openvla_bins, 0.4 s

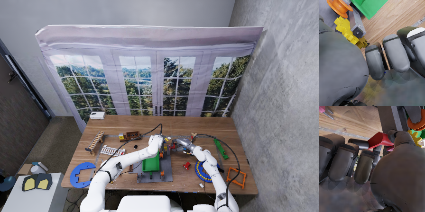R 107 339 1353, -49 61 62, 4 73 -69, 16, tips -68 -149 224, -68 -174 226, -35 -148 128, -15 -150 123, 1 -156 117. L 21 343 1346, -13 86 50, -10 -51 85, 93, tips -70 118 219, -73 229 218, -27 155 120, -5 155 118, 13 161 109. Camera 1312, -1 -70 -71

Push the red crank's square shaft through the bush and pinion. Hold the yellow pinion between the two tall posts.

124 128 128 121 128 128 0 128 128 128 128 128 128 128 128 128 128 128 128 128 128 128 129 127 128 128 128 128 255 128 128 128 128 128 128 128 128 128 128 128 128 128 128 128
